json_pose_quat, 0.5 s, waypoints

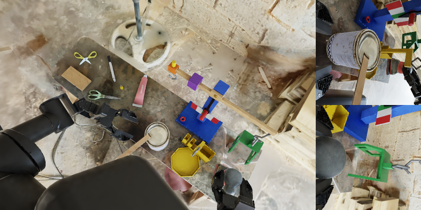R 352 -200 126, 84 22 -50, 25 -97 0, 71. L 271 235 107, 29 -79 -54, -94 -34 0, 58. Camera 148 18 995, 29 21 -93, 58 -81 0
{"right": {"position": [0.352, -0.200, 0.126], "rotation": [0.064, -0.860, -0.110, -0.495], "gripper": 0.071}, "left": {"position": [0.271, 0.235, 0.107], "rotation": [0.277, 0.719, -0.502, 0.393], "gripper": 0.058}}

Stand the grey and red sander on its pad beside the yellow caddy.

{"right": {"position": [0.357, -0.201, 0.107], "rotation": [0.067, -0.856, -0.108, -0.501], "gripper": 0.030}, "left": {"rotation": [0.281, 0.721, -0.498, 0.392]}}
